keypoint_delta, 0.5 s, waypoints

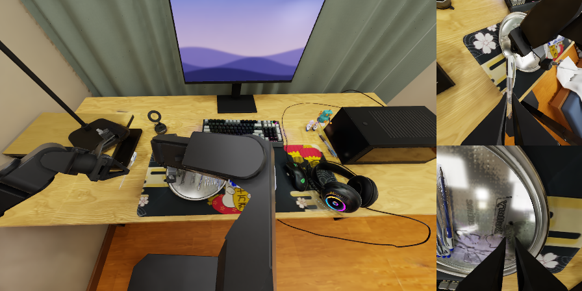R -161 573 302, 1 100 1, -100 1 -8, 15. L -302 455 227, 55 81 18, 76 -40 -52, 7. Base. Camera 594, 0 81 58, 100 0 0

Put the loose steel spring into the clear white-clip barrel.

R501501507507499505498500504 L500500500494503504506497496 B500500500
